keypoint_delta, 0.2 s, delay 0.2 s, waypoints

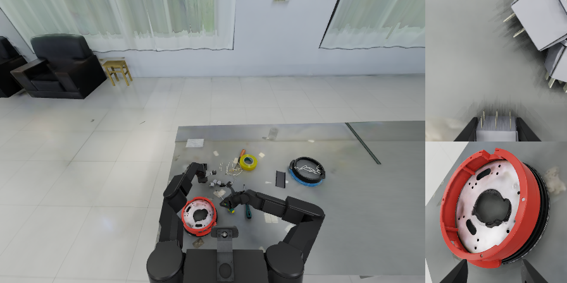R 39 992 448, -77 63 6, 52 57 64, 42. L -93 1143 695, 12 99 11, 14 9 -99, 30. Camera 1158, -2 72 69, 100 2 0

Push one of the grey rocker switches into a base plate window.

R499499500499499496504503503 L500501499496496529505502470
